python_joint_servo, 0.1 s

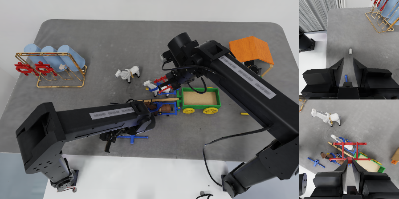R joints 34 99 92 -62 1 3, 332 -90 173, 27 17 -95, 51 -86 -1, 12. L joints -57 107 67 -85 -30 -148, 179 181 75, 14 69 -71, 98 -17 3, 26. Camera 3 -16 717, 43 3 -90, 3 -100 -2
right.servo_j([0.601, 1.730, 1.605, -1.091, 0.020, 0.054])
right.gripper.move(0.012)
left.servo_j([-0.990, 1.871, 1.175, -1.482, -0.530, -2.582])
left.gripper.move(0.026)

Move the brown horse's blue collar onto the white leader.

right.servo_j([0.568, 1.673, 1.525, -1.052, 0.048, 0.112])
right.gripper.move(0.000)
left.servo_j([-0.960, 1.880, 1.305, -1.557, -0.493, -2.549])
left.gripper.move(0.028)
